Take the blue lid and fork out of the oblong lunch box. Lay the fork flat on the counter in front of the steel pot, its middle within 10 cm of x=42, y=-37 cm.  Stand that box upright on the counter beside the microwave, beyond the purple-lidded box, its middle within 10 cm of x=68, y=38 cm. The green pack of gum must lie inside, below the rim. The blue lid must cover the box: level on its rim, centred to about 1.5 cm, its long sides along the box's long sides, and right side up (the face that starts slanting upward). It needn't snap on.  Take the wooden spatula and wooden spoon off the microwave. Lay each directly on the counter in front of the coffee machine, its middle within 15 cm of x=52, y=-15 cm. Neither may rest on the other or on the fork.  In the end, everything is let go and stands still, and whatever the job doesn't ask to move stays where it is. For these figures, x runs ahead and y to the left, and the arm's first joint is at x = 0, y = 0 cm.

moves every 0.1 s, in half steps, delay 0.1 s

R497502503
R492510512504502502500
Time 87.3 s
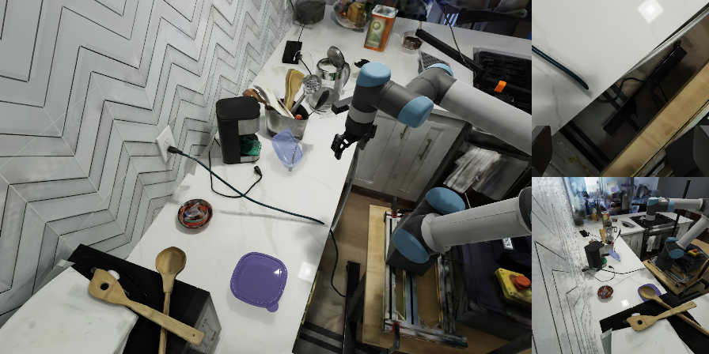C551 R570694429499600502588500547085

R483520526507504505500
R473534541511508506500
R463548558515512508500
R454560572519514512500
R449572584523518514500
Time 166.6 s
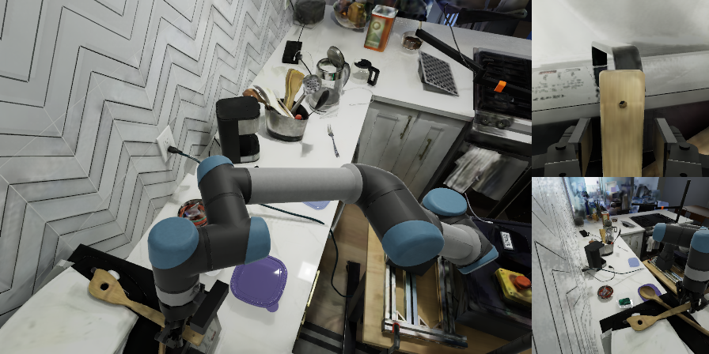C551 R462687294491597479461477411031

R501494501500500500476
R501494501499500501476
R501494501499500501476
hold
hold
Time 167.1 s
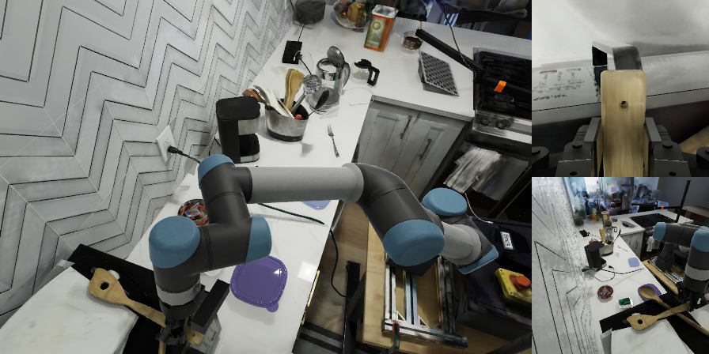C551 R462686294491597479461477411024

hold
hold
R499492501
R499480501
R499480501
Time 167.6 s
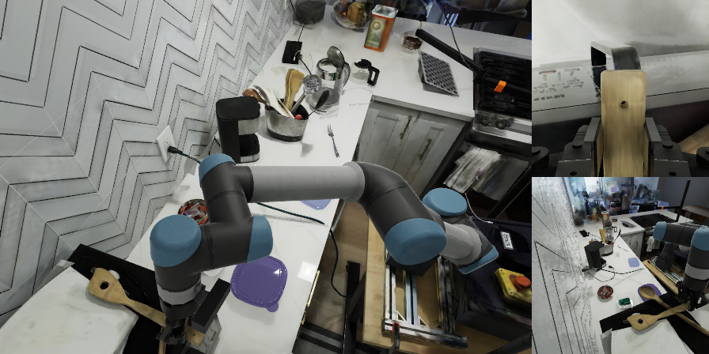C551 R462686294491597479461477411024

R503476503
R507472505
R508476506
R507484505
R504492504
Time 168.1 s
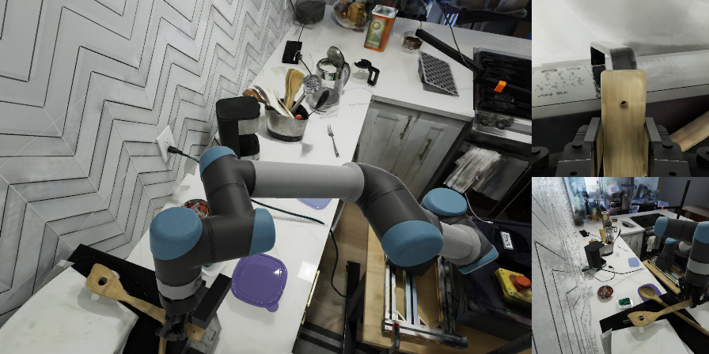C551 R463681294490597478461476411024

hold
hold
hold
hold
hold
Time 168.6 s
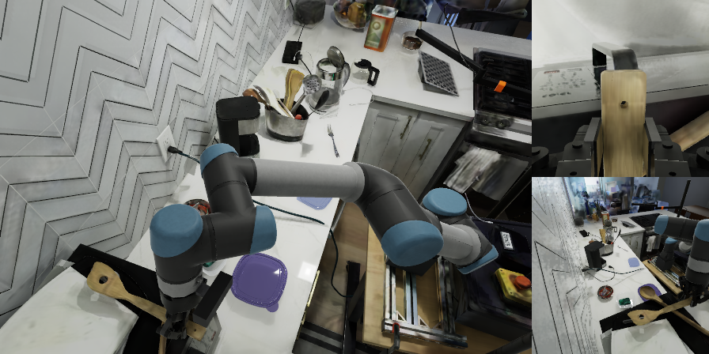C551 R464680295491597478461477411024

R497504500
R497504500
R499504499
hold
hold
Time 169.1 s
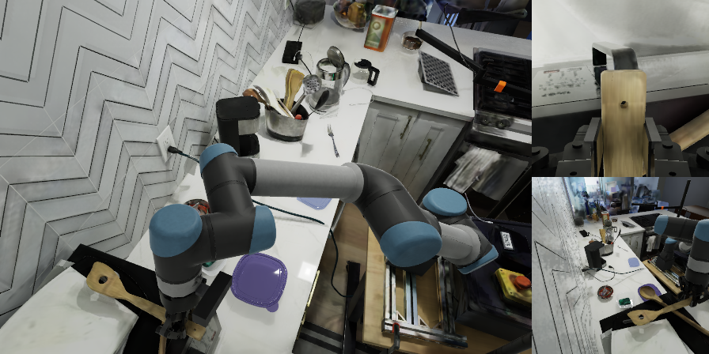C551 R464680295491597479461477411024

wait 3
R498500504
R495498515501506501490
R491498532501512501490
R486494556503520503490
R485490579504528504490
R487490601504536507490
R493490623504542507490
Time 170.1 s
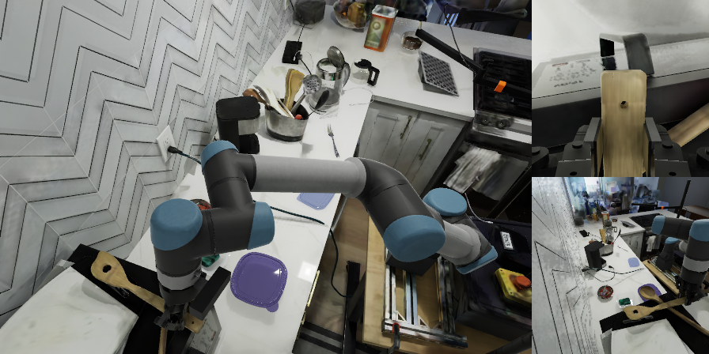C551 R462681300489597480455478414024

R501494640504548510490
R513500653504552510490
R526508663502556511490
R542516668502558511490
R557524670502558511490
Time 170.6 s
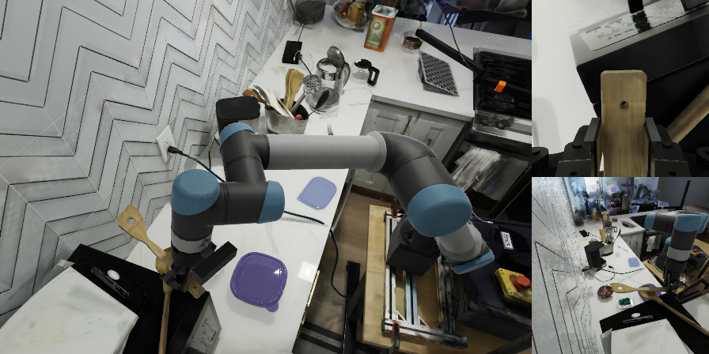C551 R462681321480597486436477427024

R570530663502558511490
R581536657501556513490
R585538644501552513490
R586538627501548513490
R581536610501540510490
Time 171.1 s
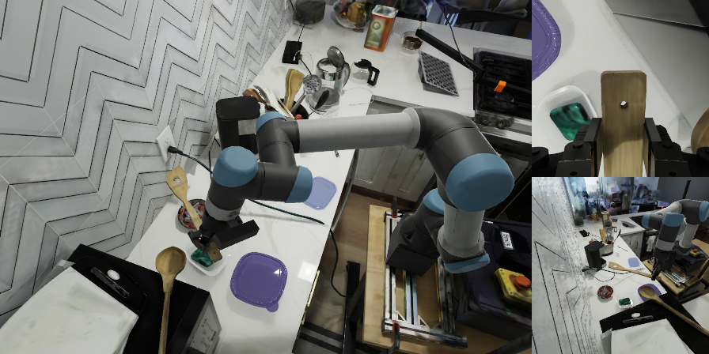C551 R472686344472596494419473448024

R571532587500534508490
R555524563501524507490
R538514541501516504490
R523506525500510503490
R512500513
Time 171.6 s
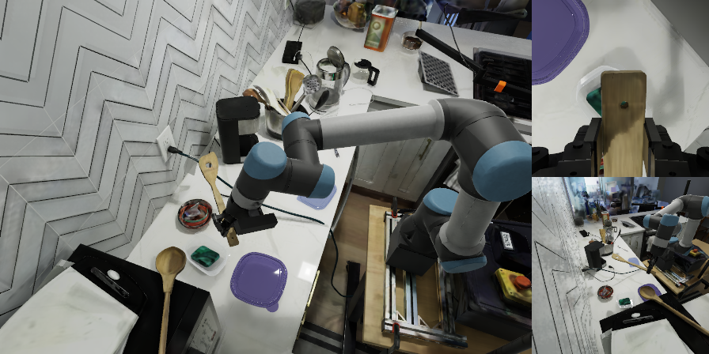C551 R481691357468595500413470461024

R507498507
R504496504
R503496503
R503496503
R501496501
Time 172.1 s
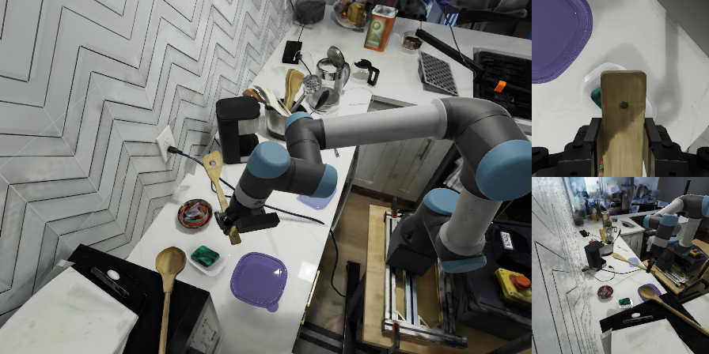C551 R482692358467595500412470463024

hold
hold
R496514517500502500490
R489550565499510499490
R487604637499524496490
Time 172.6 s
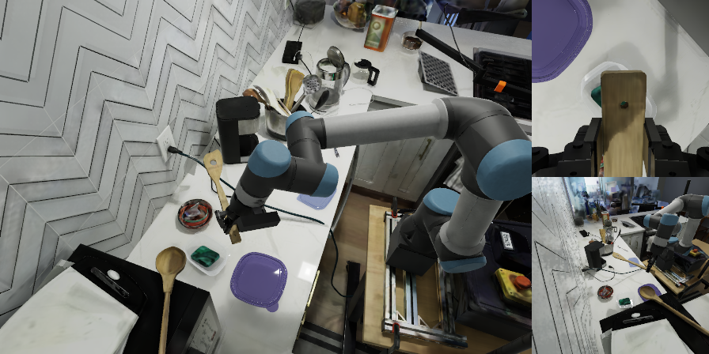C551 R482691359467594500412469464024

R493666718496540493490
R497650692496536493490
R520690744493546493490
R523646685495534494490
R554684732493546493490
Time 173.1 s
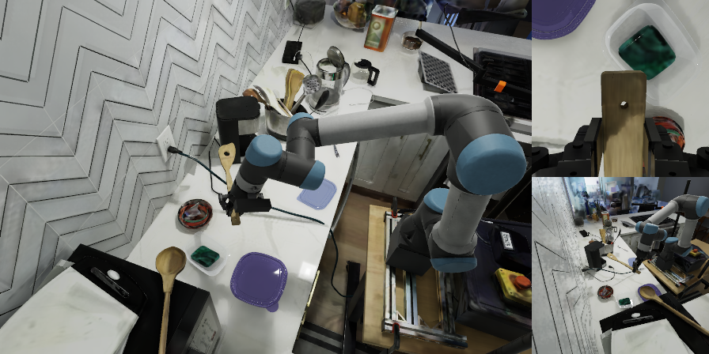C551 R481711385470595504406471480024

R550644676495534494490
R589680719493546493490
R576640666495536494490
R615668698492546494490
R594628647493536495490
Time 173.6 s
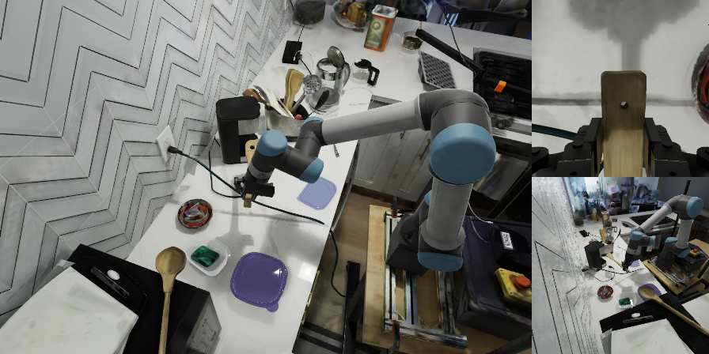C551 R490734416474596507404473501024

R630648663493542495490
R650650658492546494490
R625620622493536495490
R625610608493536495490
R600584577494528497490
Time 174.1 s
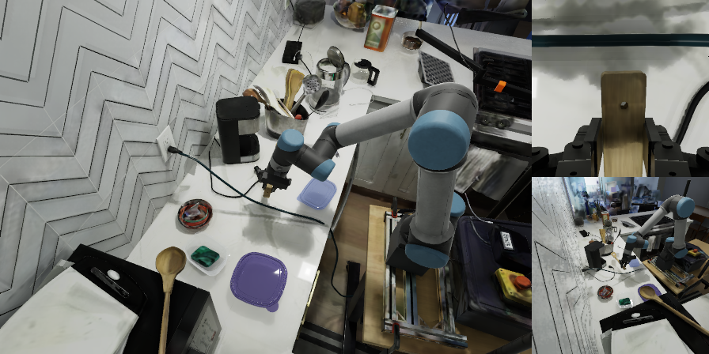C551 R509755440477597509406476522024

R571560551496518498490
R545540529497512500490
R525524515497506500490
R513514505
R506510500
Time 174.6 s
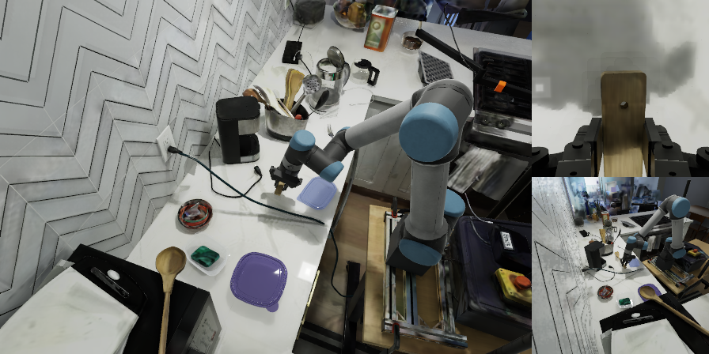C551 R519763448479597510408477532024

R503508500
R501506499
R500504500
R499502499
hold
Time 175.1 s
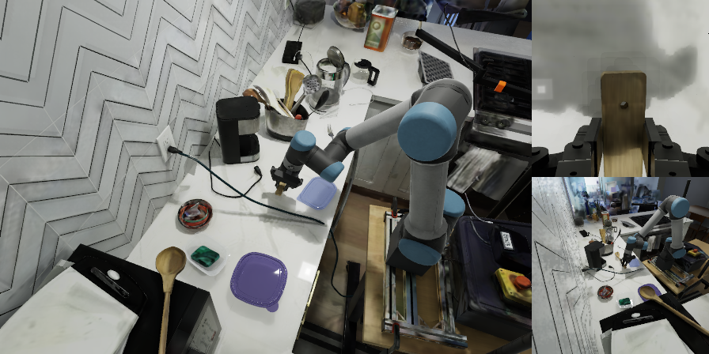C551 R520764448479597509408477533024

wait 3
R499510499
R497522500
R499534501
R500532500
R501532499
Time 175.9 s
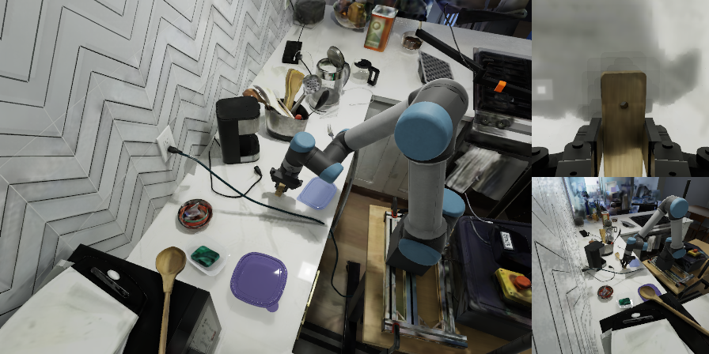C551 R519766448479597509408477533024

R501528499
R501520499500500500517
R501514499500500500517
R501508499500500500517
R501506499500500500517
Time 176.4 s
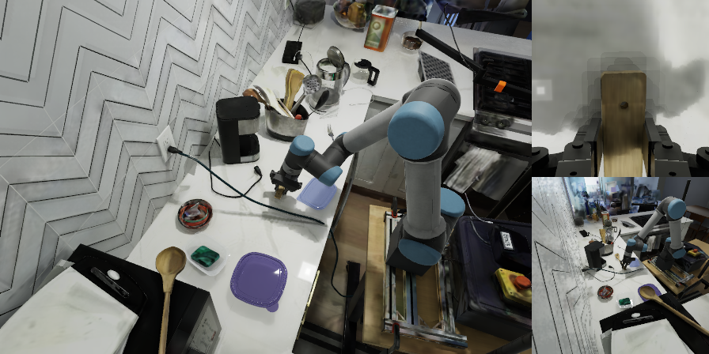C551 R519769448479597509408477533024

R501504499500500500517
hold
hold
hold
hold
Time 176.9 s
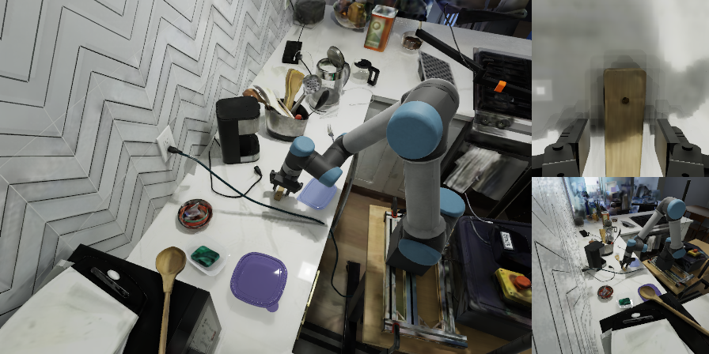C551 R520770448479597509408477533041

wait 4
R501486499
R506474497
R507464496
R507460496
R517466501500504497484
R527474505497506494484
R536482510496510493484
